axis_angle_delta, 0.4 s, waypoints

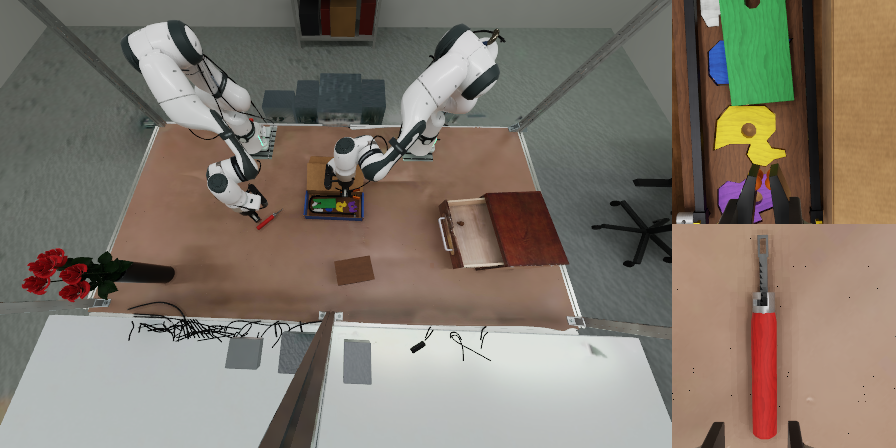R 514 -393 114, 0 0 -100, 73 69 0, 39. L 381 62 142, 0 1 -100, -100 4 0, 29. Camera 854 35 1063, -31 -2 -95, -2 100 -1

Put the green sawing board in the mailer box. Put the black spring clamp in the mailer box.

right rotation: 0.04 0.35 -0.94 0.4; gripper: 3.8
left position: 0.0 -1.0 -6.5; rotation: -0.78 0.04 0.62 0.6; gripper: 0.0
